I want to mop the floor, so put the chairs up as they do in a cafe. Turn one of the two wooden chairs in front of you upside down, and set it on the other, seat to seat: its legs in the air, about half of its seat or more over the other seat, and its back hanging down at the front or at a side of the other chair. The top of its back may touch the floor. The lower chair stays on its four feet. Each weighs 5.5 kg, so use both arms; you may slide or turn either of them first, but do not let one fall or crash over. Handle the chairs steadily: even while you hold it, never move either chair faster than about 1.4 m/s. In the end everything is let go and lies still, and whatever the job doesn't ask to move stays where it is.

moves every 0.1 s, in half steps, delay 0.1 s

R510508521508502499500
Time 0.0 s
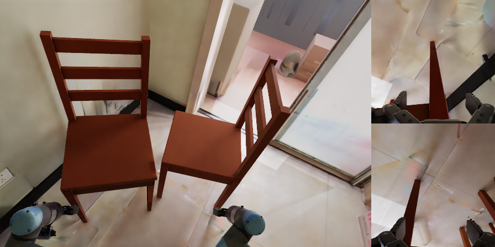C547 R590761353498588547400499497087 L409764344500588547400502495088

R522516541516506498500
R535528566527510497500
R542532577533512496500
R545536584537512496500
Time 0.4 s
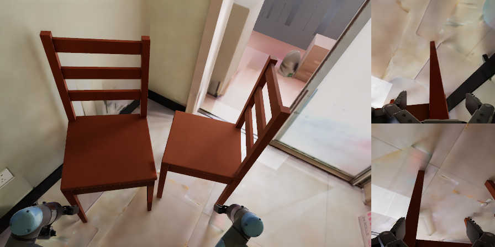C547 R595765363503581559400502502087 L409764344500588547400502495088

R545534582539512496500
R544532573539512496500
R543532569539510496500
R540526559536510498500
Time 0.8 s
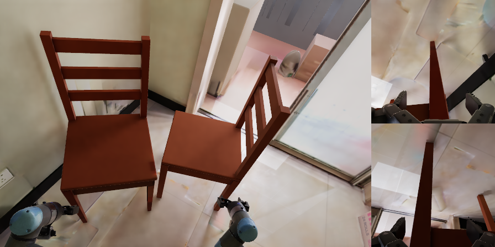C547 R603771376510563577401503510087 L409764344500588547400502495088

R536522554532508500500
R527514543526506501500
R524512537520504502500
R514506520512502501500
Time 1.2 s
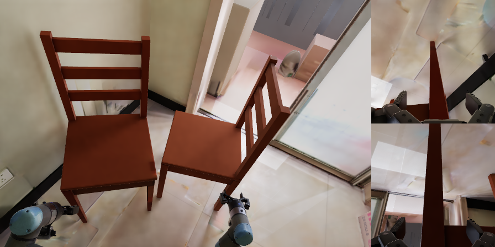C547 R609773385513549586401501515087 L409764344500588547400502495088

R507504507
hold
hold
hold
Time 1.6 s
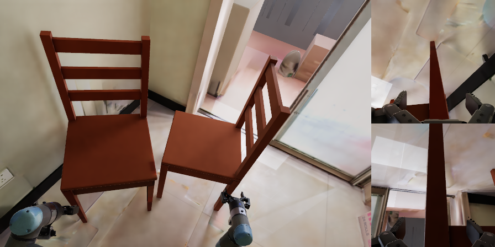C547 R609774386513547587401500515087 L409764344500588547400502495088

hold
R502510514500500500491
R505520529500500500491
R505528543500500500477
R505526545500500500486
R504522539500500500474
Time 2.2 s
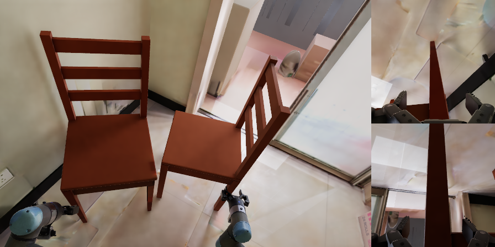C547 R610778392514547587401500515063 L409764344500588547400502495088

R505518531498500500488
R502510516500500500482
R501504508500500500494
R498500502500500500490
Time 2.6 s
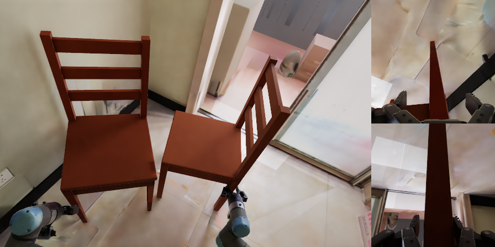C547 R611780396514547587401500515044 L409764344500588547400502495088

R500502502
R500500502500500500493
hold
R500500502500500500493
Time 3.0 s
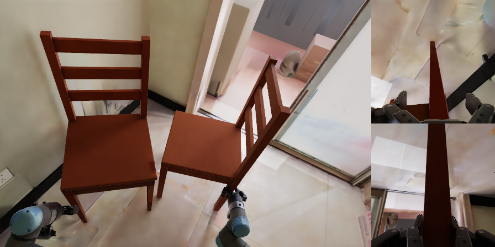C547 R611780396513547587401500515038 L409764344500588547400502495088

hold
R502502500500500500493
R502502502500500500493
R502502502500500500493
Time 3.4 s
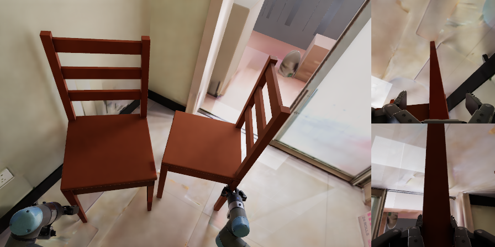C547 R611780396513547587401500515038 L409764344500588547400502495088

hold
hold
hold
R502498500500500500462
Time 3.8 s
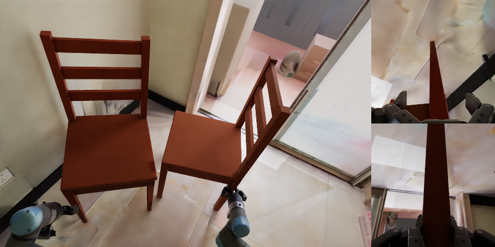C547 R611780396513547587401500515038 L409764344500588547400502495088

R502496498
R504494498
R504490498
R502488500
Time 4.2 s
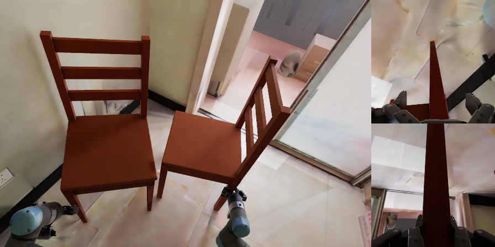C547 R611780396513547587401500514038 L409764344500588547400502495088

R502486500
R504482502500502500490
R503480506
R503480508498500498490
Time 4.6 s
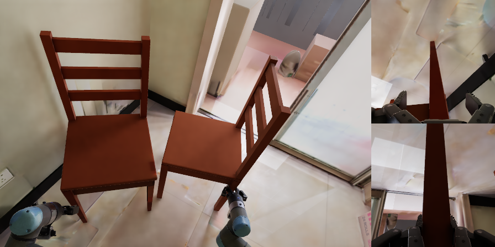C547 R611780396513549586401499516038 L409764344500588547400502495088

R501480510
R503476512
R505474513498498498490
R508472519
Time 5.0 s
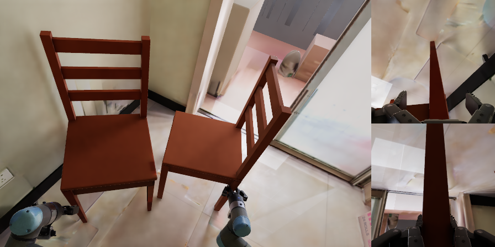C547 R612778397513549586401500515038 L409764344500588547400502495088

R505484509498498500490
R510470521
R513468526496496500490
R500500500500500500490
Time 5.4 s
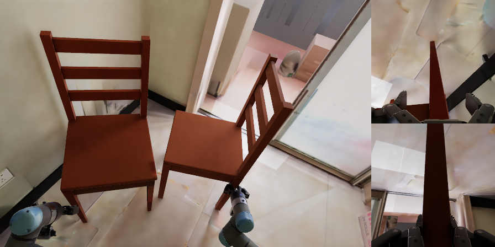C547 R613779397513551585401499515038 L409764344500588547400502495088

R500500500
R499484512
R490490503
R488490501
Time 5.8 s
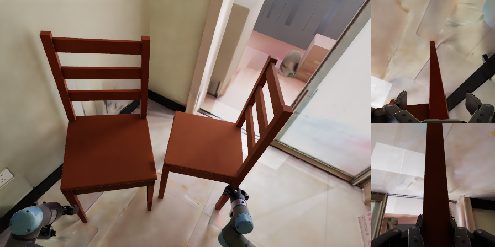C547 R613780397513551585401499516038 L409764344500588547400502495088

R483500490
R489496493
R483500488
R490500497
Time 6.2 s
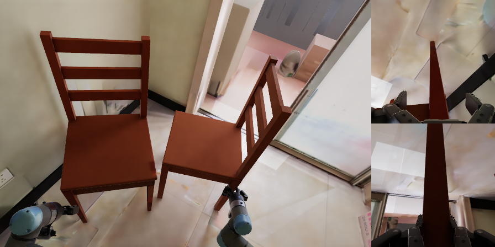C547 R612780395513551585401499515038 L409764344500588547400502495088

R492500499
R498500504
R498500502
R499498492
R499498490
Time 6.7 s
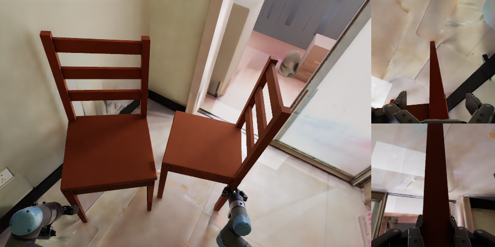C547 R611780395513551585401500515038 L409764344500588547400502495088

R499500490
hold
R497500492
hold
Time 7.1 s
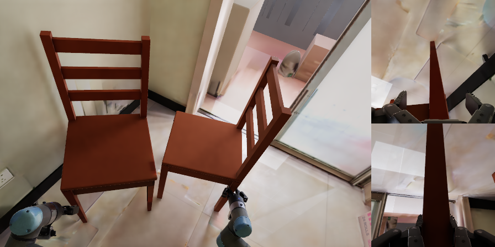C547 R611780394513551585401499515038 L409764344500588547400502495088

hold
R500498500
R500496500
R500494500
R500490500
R500488500
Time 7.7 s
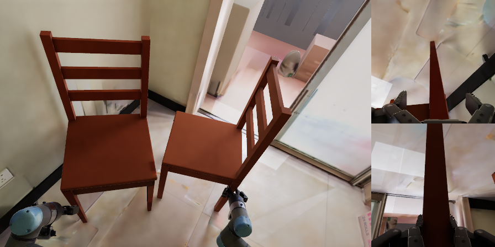C547 R611780394512551585401499515038 L409764344500588547400502495088

R500486500500500500490
R502484504
R501482506
R501480508500500498490
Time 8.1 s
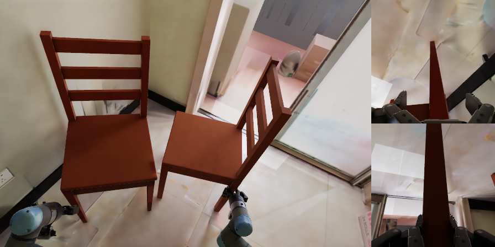C547 R611779394512552584401498515038 L409764344500588547400502495088

R501482508
R501482508498500500490
R501482510
R501480510
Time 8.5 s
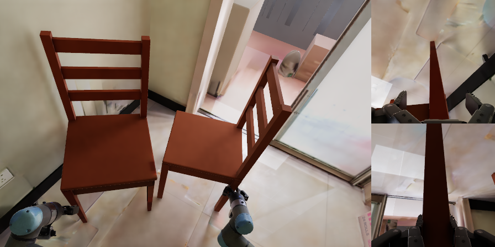C547 R611778395512554583401498515038 L409764344500588547400502495088

R501480512500500498490
R501480512
R501480512498500500490
R499482512
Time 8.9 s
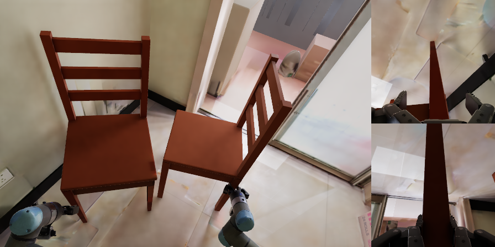C547 R612776396512555583401499516038 L409764344500588547400502495088

R499482512498500500490
R499482512498498498490
R499484512
R499484512498498500490
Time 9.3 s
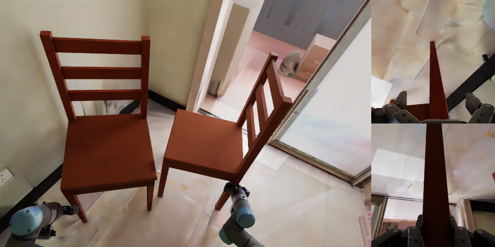C547 R612774398512557582401499515038 L409764344500588547400502495088

R499484512
R499484512498500500490
R499484510
R499484510498500500490
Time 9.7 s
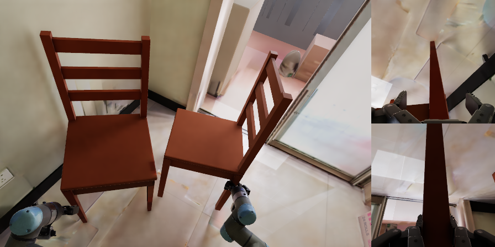C547 R612773400512558581401499516038 L409764344500588547400502495088

R499486508
R497486508
R497488506
R498490504
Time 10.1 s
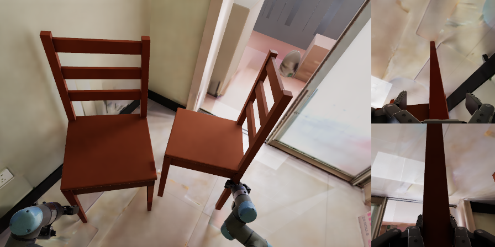C547 R613772400512559580401499516038 L409764344500588547400502495088

R498490504
R498492502
R498492502
R498492502
R498492502
R498492502
R498492502
R498492502
R498492502
R498492502
R498492502
R498492502
R498492502
R498492502
R498492502
R500492502
R502492502500498500490
R506492505
R509492505500496500490
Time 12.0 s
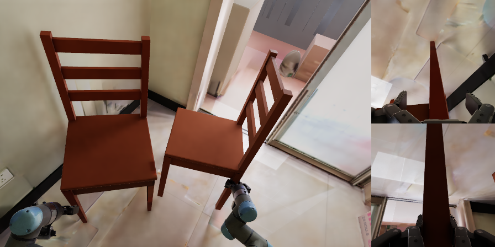C547 R613772401511559580401498515038 L409764344500588547400502495088

R515492506
R520494504502496498490
R520494504
R522494504502496498490
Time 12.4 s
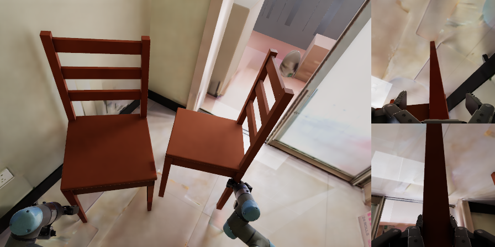C547 R615771402509559580401499513038 L409764344500588547400502495088

R519494506
R521494506500496500490
R519494506
R522494504500496498490
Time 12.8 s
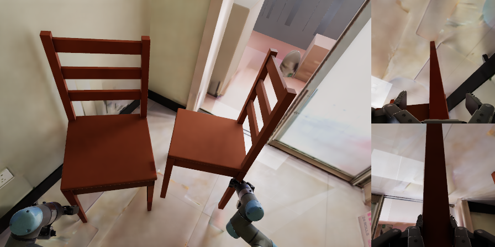C547 R618771403507559581401498510038 L409764344500588547400502495088

R520494504
R522494502500496498490
R520494504
R524492505500494500490
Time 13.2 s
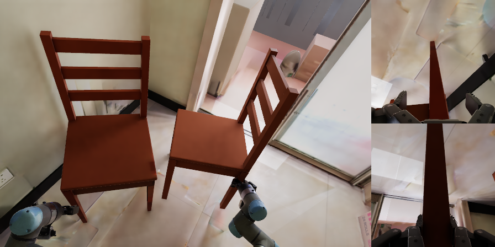C547 R620772403507559581400499510038 L409764344500588547400502495088

R528488505502494500490
R522490504
R535480510502492498490
R541472515504490498490
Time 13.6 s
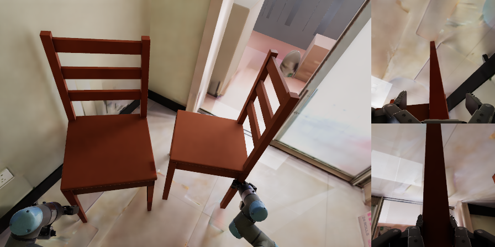C547 R624771404504559581400498507038 L409764344500588547400502495088

R516488504
R518488504500492500490
R525482507500490498490
R529480509502490498490
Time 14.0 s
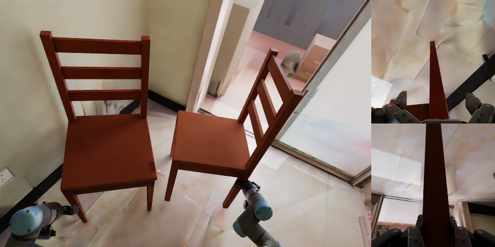C547 R627771404502559581400498504038 L409764344500588547400502495088

R518492502
R520490502502494500490
R526488505502492498490
R531486508502494498490
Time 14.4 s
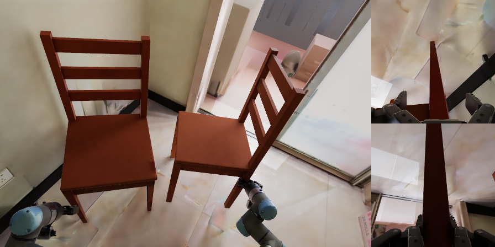C547 R630771405500559581400498502038 L409764344500588547400502495088

R518490504500498498490
R522486504
R518490504502496498490
R518492504
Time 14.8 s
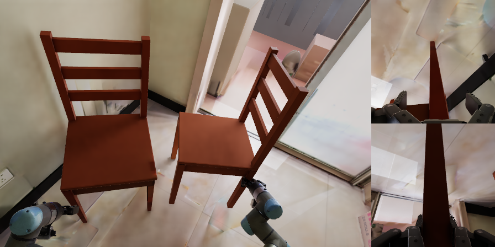C547 R633770405499559581400498500038 L409764344500588547400502495088

R518492504
R516492504500498500490
R518494504500496500490
R518494504
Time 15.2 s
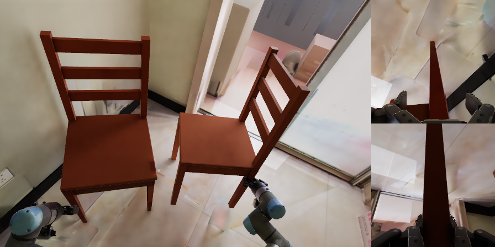C547 R635770406498559581400498498038 L409764344500588547400502495088

R510494503
R510494503
R512496503500498498490
R512496501
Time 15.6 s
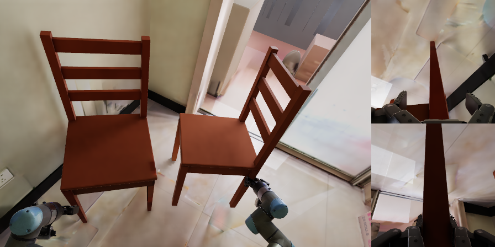C547 R636770407497559581400498497038 L409764344500588547400502495088

R512496501
R510494501
R512494503502498500490
R510494501
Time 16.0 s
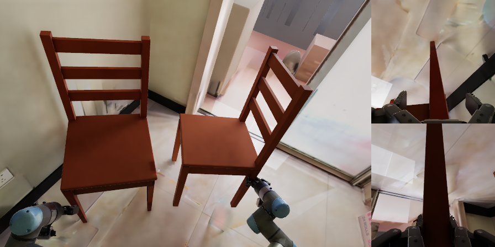C547 R638770407496559581400499496038 L409764344500588547400502495088

R508494501
R506494501
R508494503
R510494503
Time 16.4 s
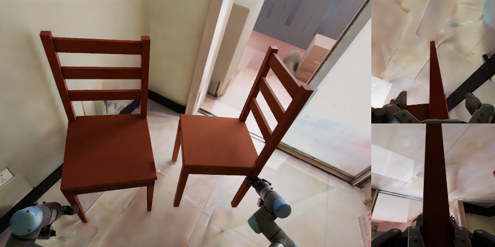C547 R639770407495559581400498495038 L409764344500588547400502495088

R508494501
R508496501500498498490
R508496501
R510494501
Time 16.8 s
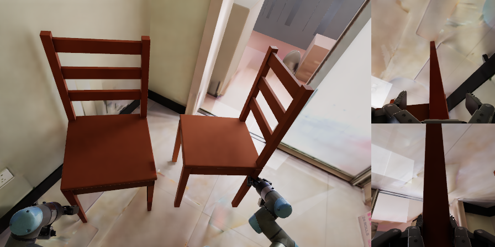C547 R640770407495559581400499495038 L409764344500588547400502495088

R508494501
R508494501
R508494503
R510494503500498500490
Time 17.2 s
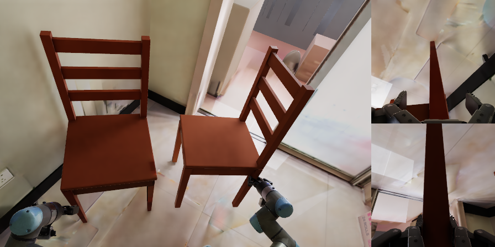C547 R640770408495559581400499494038 L409764344500588547400502495088

R510494501
R506496501
R504494500
R502494500
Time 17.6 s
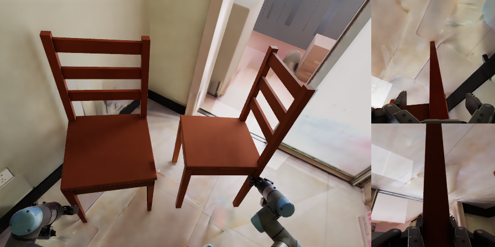C547 R641770408494559580400498493038 L409764344500588547400502495088

R502494500
R502494500
R502494500
R502494500
R502494500
R502494500
R502494500
R502494500
R502494500
R502494500
R502494500
R504494500
R504494500
R508494501
R510496503502498498490
R514496504
R514496504
R514494504502498500490
R516494504
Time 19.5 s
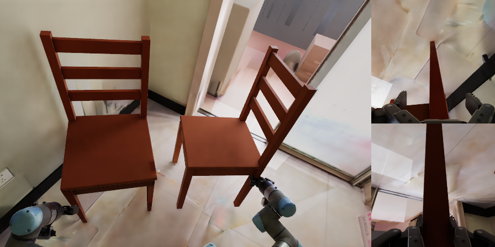C547 R643770409493559581400499492038 L409764344500588547400502495088

R516494504500498500490
R514494504
R514496504500498498490
R516496504
